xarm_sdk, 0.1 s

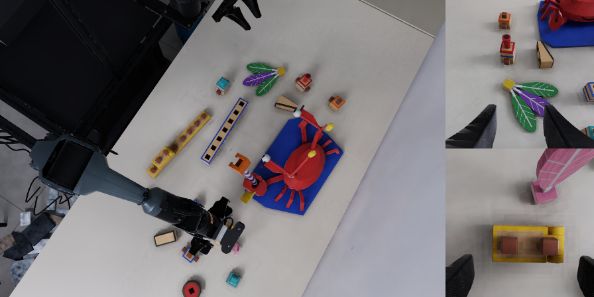R 461 -230 53, 32 0 -95, 3 -100 0, 83. L 232 279 203, 77 -7 -63, -10 -99 -1, 41. Camera 453 -195 964, -12 18 -98, 84 55 0
right.set_servo_cartesian([461.2, -229.9, 53.3, 179.7, -18.8, 1.5])
right.set_gripper_position(706)
left.set_servo_cartesian([232.2, 279.5, 203.2, -178.8, -50.6, -6.7])
left.set_gripper_position(349)

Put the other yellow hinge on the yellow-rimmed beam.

right.set_servo_cartesian([462.9, -229.7, 50.2, 179.8, -19.0, 1.2])
right.set_gripper_position(715)
left.set_servo_cartesian([232.3, 279.5, 203.1, -178.8, -50.6, -6.7])
left.set_gripper_position(359)
